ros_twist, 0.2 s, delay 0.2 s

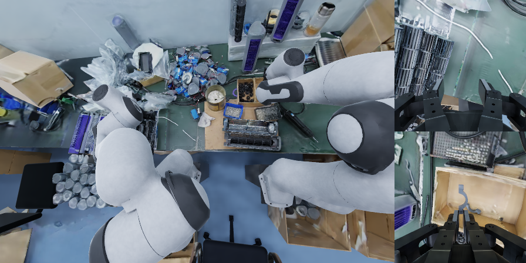R 521 -200 129, 27 4 -96, -95 -15 -28, 6. L 274 438 220, 0 -2 -100, 30 -95 2, 47. Camera 47 31 939, 22 18 -96, 4 -98 -17

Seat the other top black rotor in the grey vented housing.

right_twist: {linear: {x: 0.000, y: 0.000, z: 0.000}, angular: {x: 0.00, y: 0.00, z: 0.00}}
right_gripper: {position: 0.000}
left_twist: {linear: {x: -0.032, y: 0.095, z: 0.006}, angular: {x: -0.02, y: 0.01, z: -0.18}}
left_gripper: {position: 0.047}
